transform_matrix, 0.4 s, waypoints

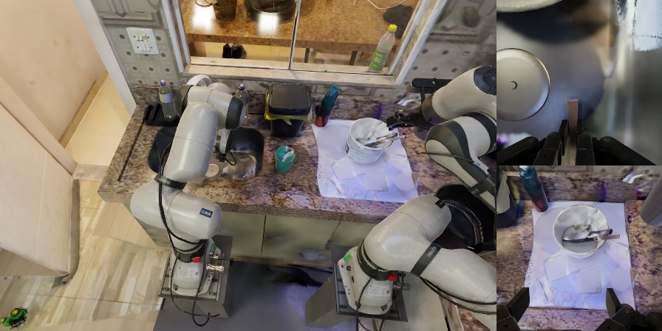R 344 -365 565, 45 1 -89, 1 -100 0, 89. L 572 306 15, 6 10 -99, 100 2 7, 14. Camera -316 74 1241, 57 6 -82, 9 -100 -1
right matrix: 0.893 0.007 0.449 0.344 0.005 -1.000 0.005 -0.365 0.449 -0.002 -0.893 0.565; gripper: 0.089
left matrix: -0.025 0.998 0.065 0.572 0.995 0.018 0.102 0.306 0.101 0.067 -0.993 0.015; gripper: 0.014

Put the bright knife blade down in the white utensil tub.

left matrix: -0.019 0.998 0.065 0.571 0.995 0.012 0.102 0.307 0.101 0.067 -0.993 0.046; gripper: 0.000
